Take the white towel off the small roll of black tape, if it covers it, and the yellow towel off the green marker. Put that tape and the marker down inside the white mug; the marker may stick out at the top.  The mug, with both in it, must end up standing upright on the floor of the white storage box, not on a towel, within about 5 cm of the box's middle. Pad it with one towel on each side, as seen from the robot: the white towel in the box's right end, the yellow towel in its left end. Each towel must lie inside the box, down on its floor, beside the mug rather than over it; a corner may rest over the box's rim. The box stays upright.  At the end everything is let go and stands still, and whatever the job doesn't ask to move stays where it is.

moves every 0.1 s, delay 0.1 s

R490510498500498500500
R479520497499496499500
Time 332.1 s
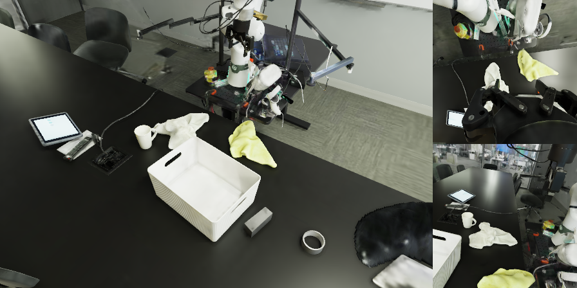C543 R523654563493599510571512431088e560583672

R463536495499493499500
R449547495499491498500
R439556494499489498500
R436561494499488498500
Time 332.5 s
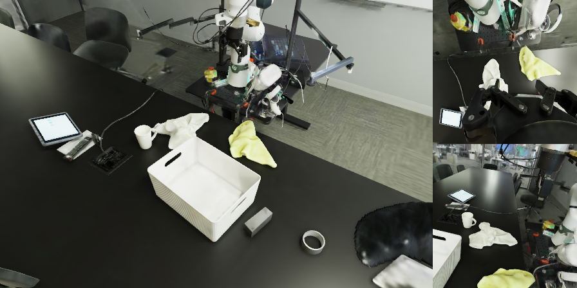C543 R514663561494600508575510435088e557581668

R435562493499488498500
R436563493499487498500
R436562492499487498500
R436562492499487498500
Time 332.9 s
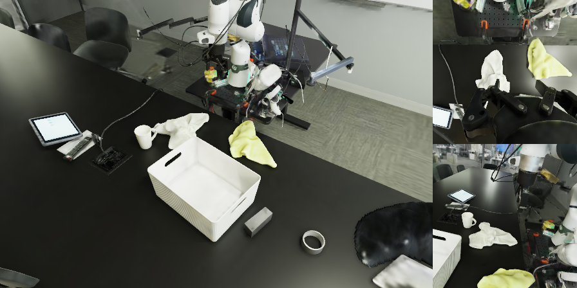C543 R495681559495600505582507444088e549576657

R436562491499487498500
R436562491499487497500
R436562490499487497500
R435560488499487498500
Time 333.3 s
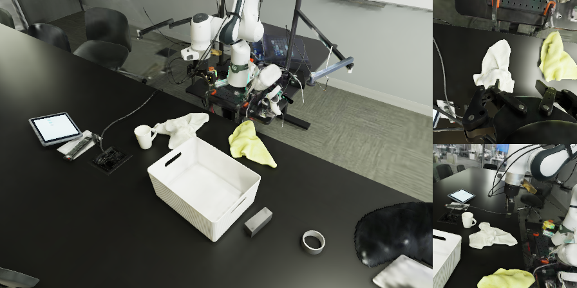C543 R478699557498600502589503454088e536574642

R440553488499488498500
R447547489500490499500
R456538490500491499500
R463531490499492499500
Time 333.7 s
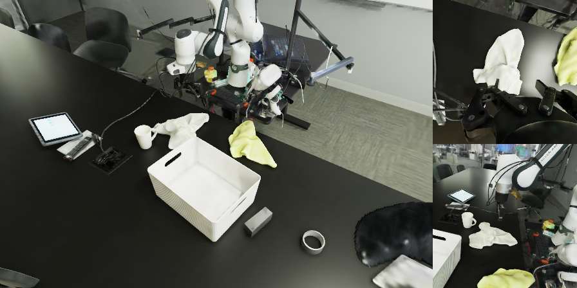C543 R462715555500600500593500463088e520576627

R474519493499495500500
R484510495499497500500
R491503496
R494498497
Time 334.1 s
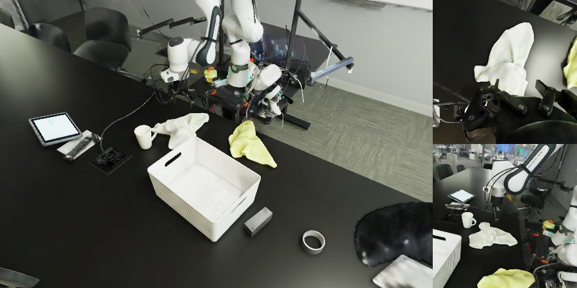C543 R455722554501600500595499468088e513579620

R495497498
R496498499
R497499501
R498499501
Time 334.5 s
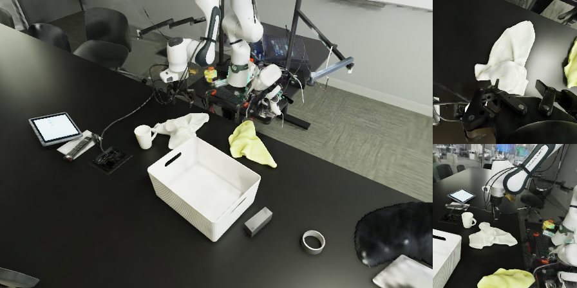C543 R454722553500600500595500469088e513579620

hold
hold
hold
hold
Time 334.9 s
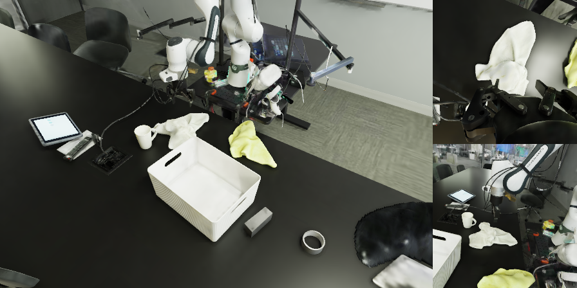C543 R454722553500600500595500469088e512579620

hold
R498512501
R495524501
R493543502
R492559503
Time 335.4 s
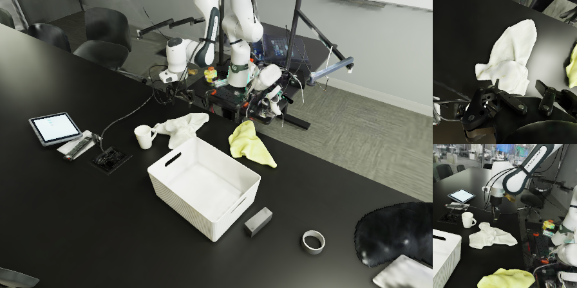C543 R453724553500600499595500468088e511580618

R493564502
R495564501
R496551498
R496540496
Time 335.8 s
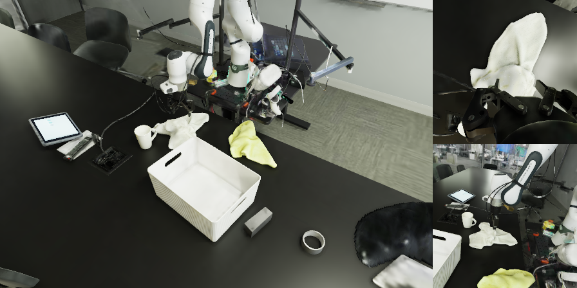C543 R452740555500600499595499468088e502587610

R497523496
R497512497
R498504498
R498501499
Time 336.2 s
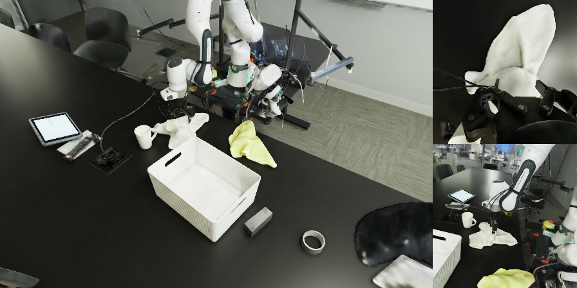C543 R452748554501600499595499468088e497592606

hold
hold
hold
hold
hold
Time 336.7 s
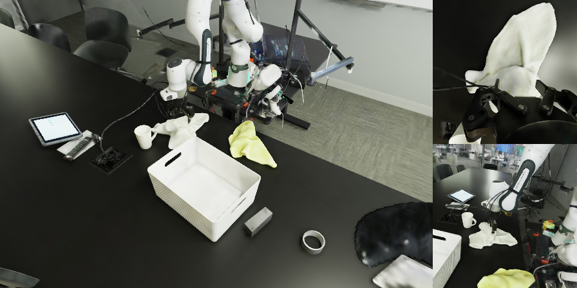C543 R451748554501600499595499468088e497592605

hold
hold
hold
R500500499501501500460
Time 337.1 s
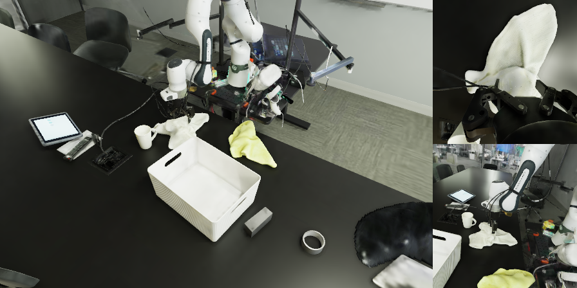C543 R451748554500600499595499469088e497592605

R500500499501501500460
R501500499501501500460
R502500500501501500460
R502500500500501500460
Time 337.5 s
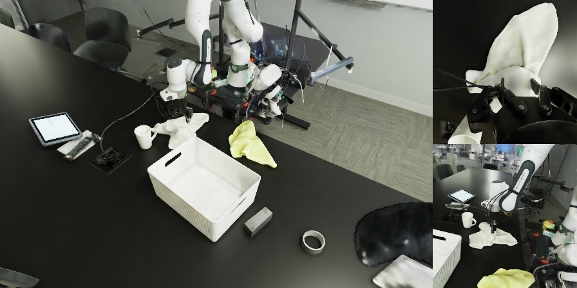C543 R451748554500600499595500469061e497592605

R502500500500501500460
R502500500500500500460
R501500500500500500463
R501500501500500500473
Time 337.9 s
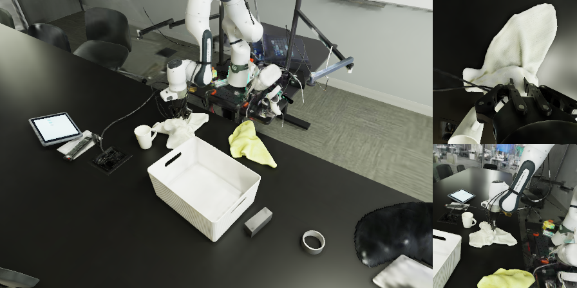C543 R451748553500600500595500468022e497592605

R501500501500500500483
R500499501500500500493
hold
hold
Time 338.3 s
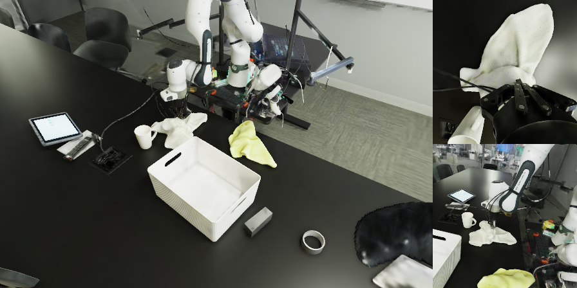C543 R451749553500600500595500468001e497592605

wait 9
R501485501
R501472501
R501447501
R501426501
R503411502
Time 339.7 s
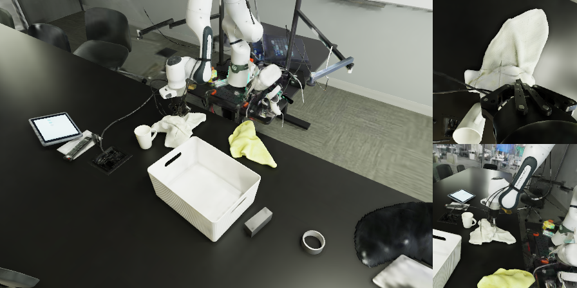C543 R450742553500600500595500468001e501589609

R505403503
R507403503
R509405503
R510409494
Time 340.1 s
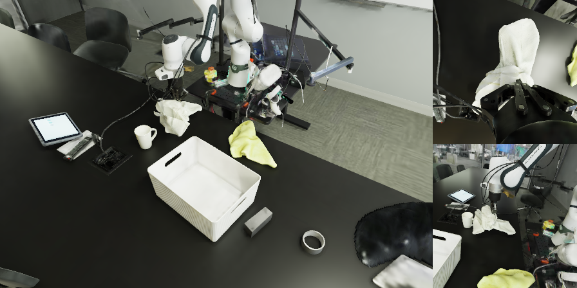C543 R449715553499600501595501468001e513579621

R509412484497500500499
R509422463496501500499
R509431447495501501499
R511452429495502501499
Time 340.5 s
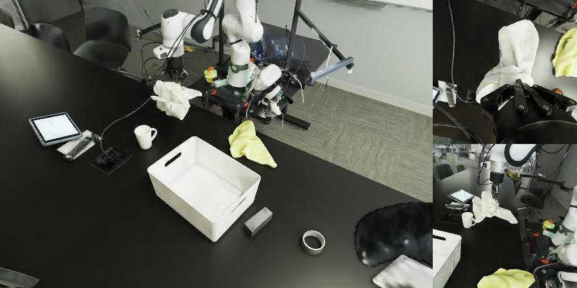C543 R451689549498600499595502468001e524574632

R511468417495502501499
R510486409494503500499
R508499404494503500499
R505507402495503500499
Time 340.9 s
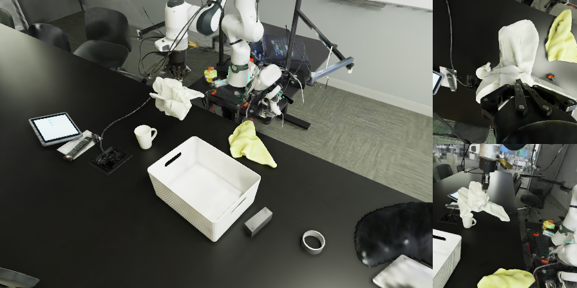C543 R457676528495600493594503467001e524575628

R502510400494503501499
R500509398494502502499
R499509397493502503499
R499508397493502503499
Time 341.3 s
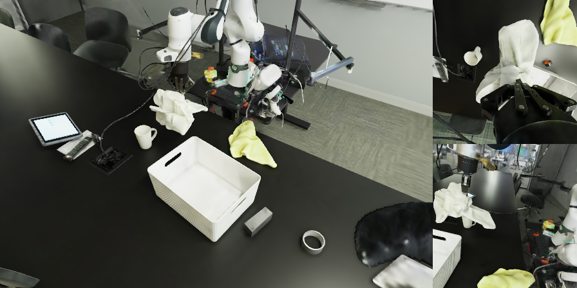C543 R461677503494599488594502465001e517580614

R500507396493503503499
R500507397493503503499
R500508397493503503499
R499509408494503502499
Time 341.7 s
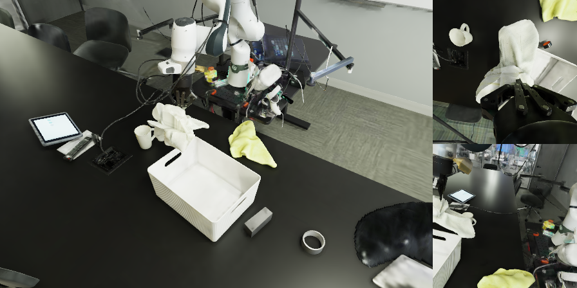C543 R464677476490598482593503463001e512590599

R498509419495503502499
R495509434497502501499
R493508446497502501499
R491507462
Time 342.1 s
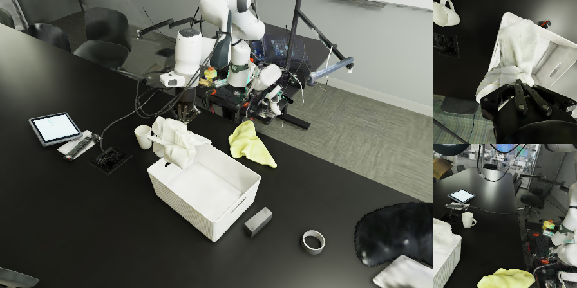C543 R467678455488597477592503462001e509602585

R489506476
R489506486
R490505492
R492505494
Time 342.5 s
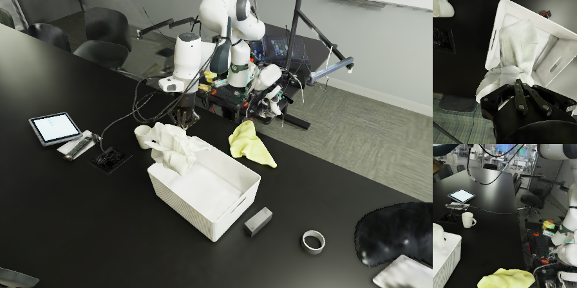C543 R466678449487596475592502462001e508608580

R493506495
R494506496
R496506497
R498503498
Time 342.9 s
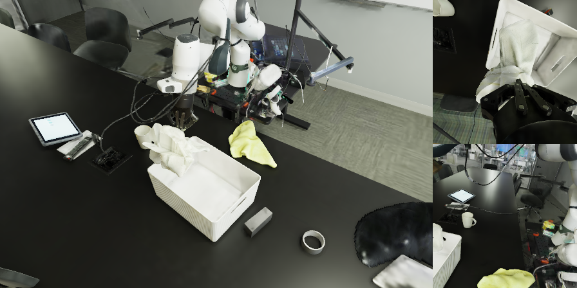C543 R465679448487596476592503461001e508610579

hold
hold
R501498501
R501499502
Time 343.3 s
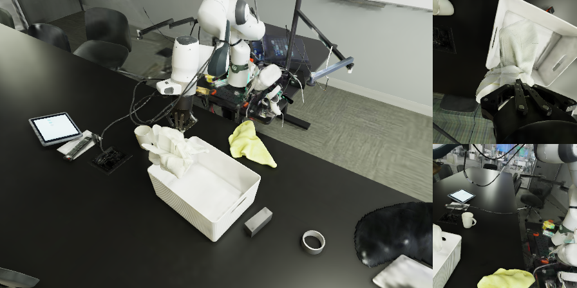C543 R464680447487596476592503460001e508612578

R501500502
R500500502
R500500502
R500500502
R500500502
R500500502
R500500502
R500500502
R500500502
R501500502
R501500502
R501500502
R501499502
R500499501
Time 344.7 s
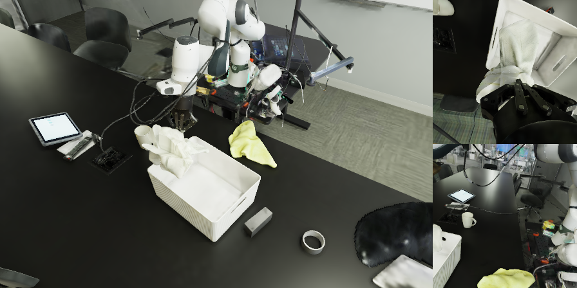C543 R464680447487596476592503460001e508612578

R500498501
hold
hold
hold
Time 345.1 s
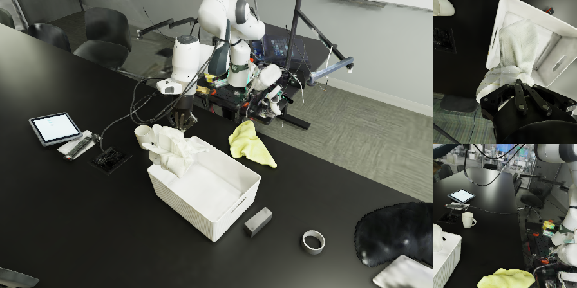C543 R465679448487596476592503461001e508611579

hold
hold
R499513500
R499525500
R499547500501500500499
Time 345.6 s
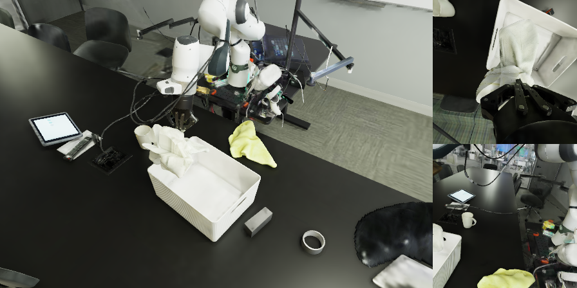C543 R464681448487596477592503460001e508611579

R499564500
R500572499502500499499
R500574498503500498499
R501569498505500497499
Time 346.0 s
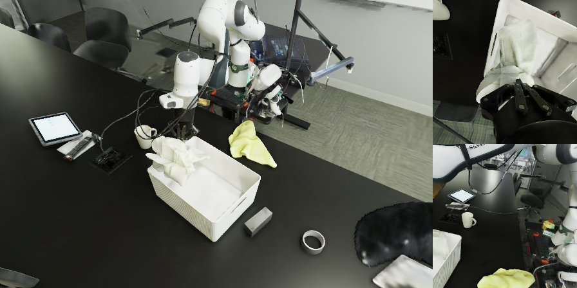C543 R465697451488597480592503461001e507614577

R501563496505501496499
R501557494505501496499
R501554492505500496499
R501545491504500496499
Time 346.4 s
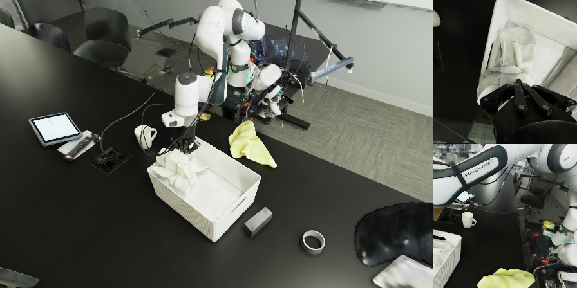C543 R466716454491599487592503460001e505621574

R502536491504500496499
R502523490502500497499
R503514491501499497499
R503509491
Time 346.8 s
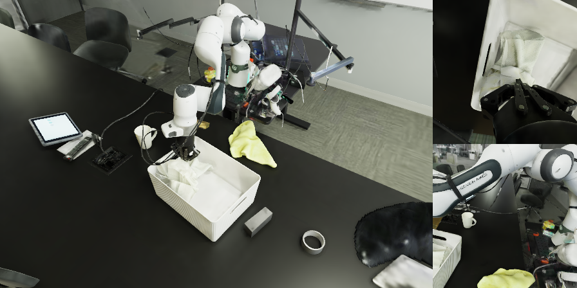C543 R465725454493599490591503460001e504629571

R504507492
R505506493
R505507493
R504506492
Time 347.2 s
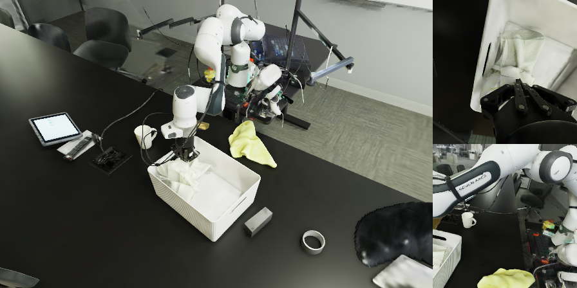C543 R465726454493599491592503460001e504631570

R502503493
R500500494
R499498496
R500498498
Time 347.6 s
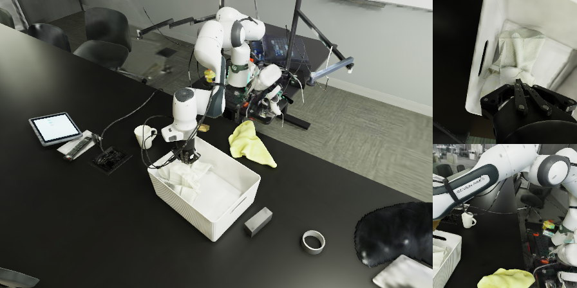C543 R466728452495599491592501461001e504634569

R500498500
hold
hold
hold
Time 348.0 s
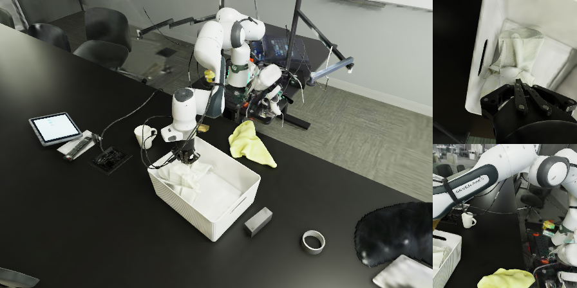C543 R466728452495599491592501461001e504634569

hold
hold
hold
hold
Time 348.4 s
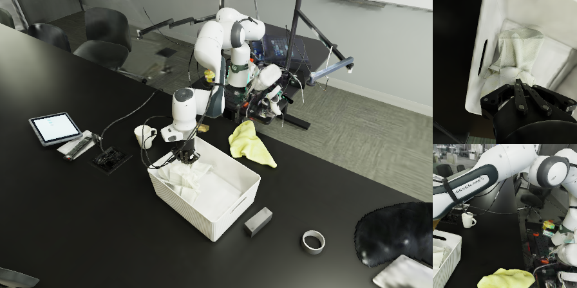C543 R466728452495599491592501461001e504634569

hold
hold
hold
hold
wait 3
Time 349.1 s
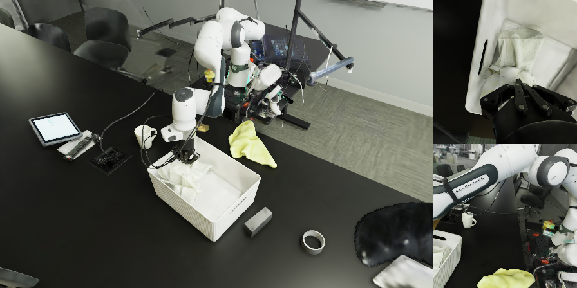C543 R466728452495599491592501461001e504634569

hold
hold
hold
hold
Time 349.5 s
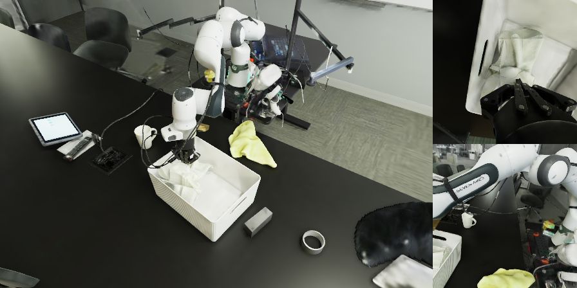C543 R466728452495599491592501461001e504633570

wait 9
R500503499
R499506499
R499507500
R499510500501500500499
R499512500
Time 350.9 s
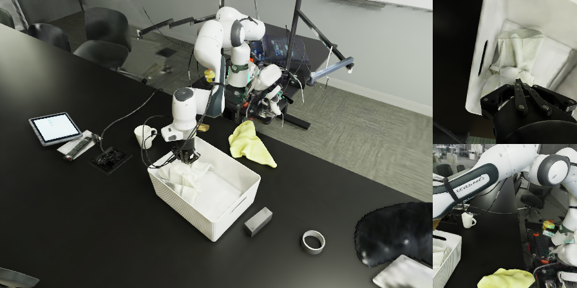C543 R466728452495599491592501461001e504633570

R499513499
R499516500
R500500500
R500500500
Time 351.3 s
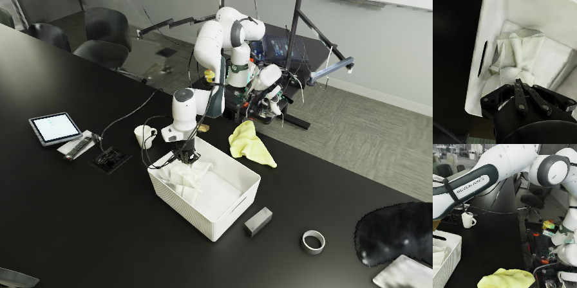C543 R466729452496599491592501461001e504634570

hold
hold
hold
hold
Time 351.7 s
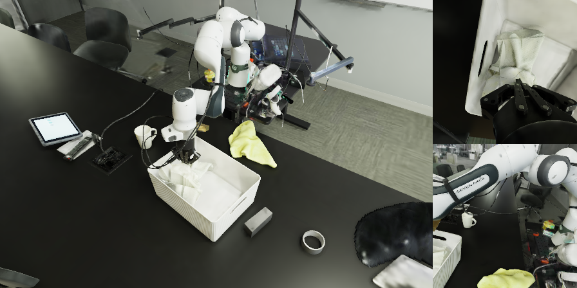C543 R466728452496599491592500461001e504633570

R500501501500500500540
R500501501500500500540
R500501501500500500540
R500501500500500500538
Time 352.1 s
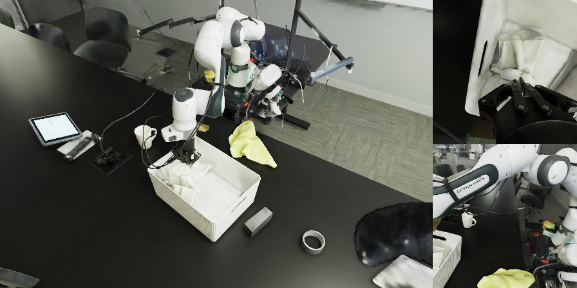C543 R467728452496599491592501461016e504633570

R500500500500500500529
R499500500500500500520
R499500500500500500510
hold
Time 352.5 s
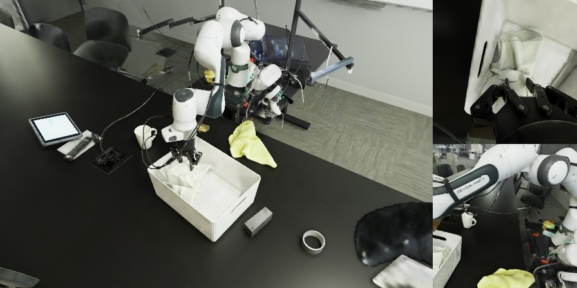C543 R467729452496600491592500461049e504633570

hold
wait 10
R500485499
R500470499500499500500
R509448503500496500500
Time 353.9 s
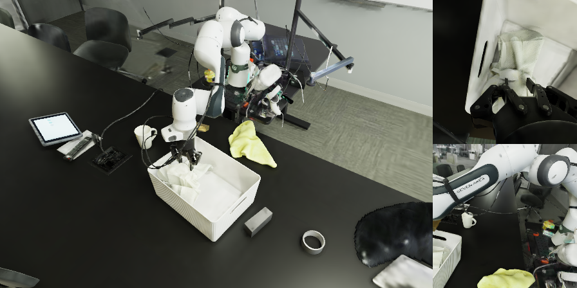C543 R466728452496599491592501461049e504632570

R518430508501494500500
R543440521501490499505
R564457533502487499505
R580480545503485500508
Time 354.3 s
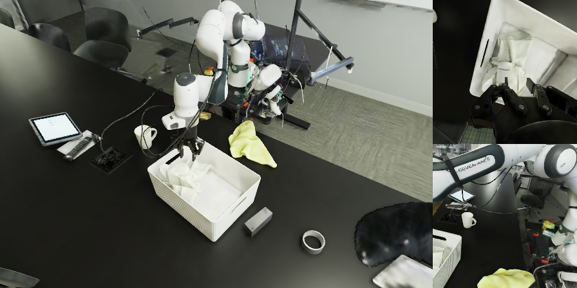C543 R472711452496599489594500467052e506623573

R585494551502485501500
R585500554501484502508
R582501555501484502500
R578503555500484502507
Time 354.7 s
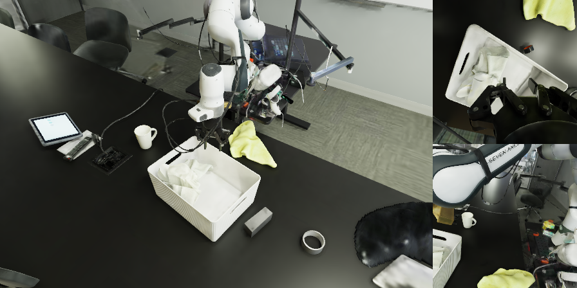C543 R499708461501600491598498482060e512607580

R575505553499485503500
R572514549499485503506
R570523546499485503500
R566534541498486503506
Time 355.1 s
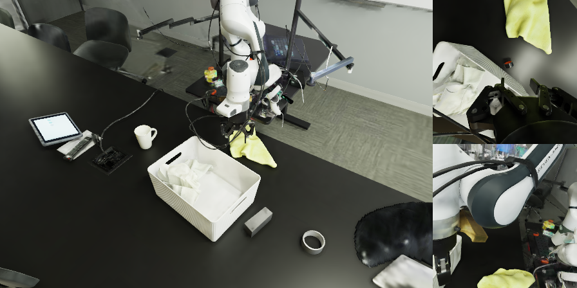C543 R524712474502600493600497498067e519597587

R563542537498487503500
R560547534498488502505
R559550530497489502500
R555547524497490501505
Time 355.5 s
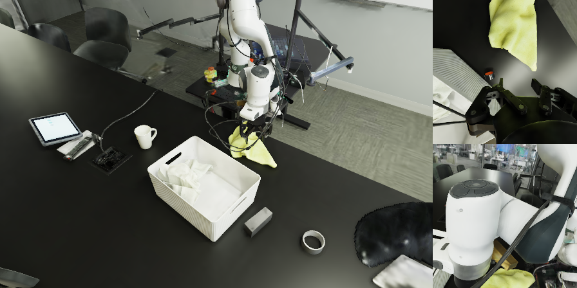C543 R544725487502600494599498513073e525595587

R550544519497491501500
R538534511497494500500
R527526505497496501500
R513514498497499501500
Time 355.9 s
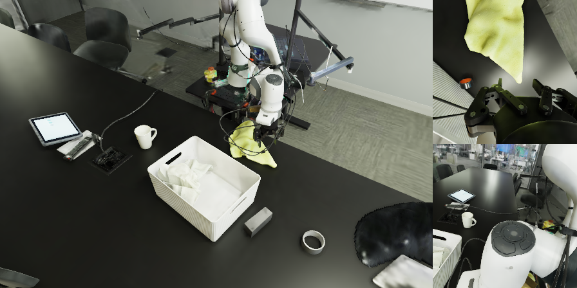C543 R560738495503600494597498524077e529598584

R504507494497500501500
R499502492497501501500
R498500491497501501500
R498500492497501501500
